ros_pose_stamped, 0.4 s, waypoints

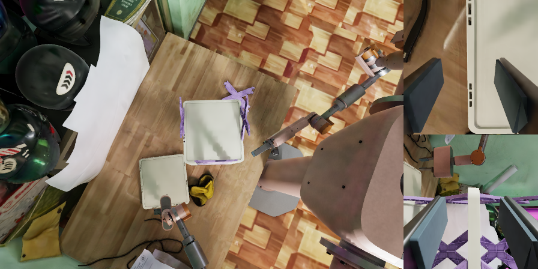R 235 -4 346, 54 84 0, 0 0 100, 40. L 497 412 100, 16 9 -98, 53 -85 1, 41. Camera 406 157 1360, 7 -13 -99, -90 -43 -1
right_pose: {position: {x: 0.2350, y: -0.0044, z: 0.3457}, orientation: {x: 0.199, y: 0.678, z: 0.680, w: 0.199}}
right_gripper: {position: 0.0400}
left_pose: {position: {x: 0.4973, y: 0.4117, z: 0.0997}, orientation: {x: -0.957, y: -0.274, z: -0.091, w: 0.019}}
left_gripper: {position: 0.0408}

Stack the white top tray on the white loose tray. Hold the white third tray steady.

right_pose: {position: {x: 0.2364, y: -0.0031, z: 0.3443}, orientation: {x: 0.201, y: 0.677, z: 0.679, w: 0.200}}
right_gripper: {position: 0.0402}
left_pose: {position: {x: 0.4853, y: 0.4118, z: 0.1413}, orientation: {x: -0.957, y: -0.274, z: -0.092, w: 0.018}}
left_gripper: {position: 0.0404}
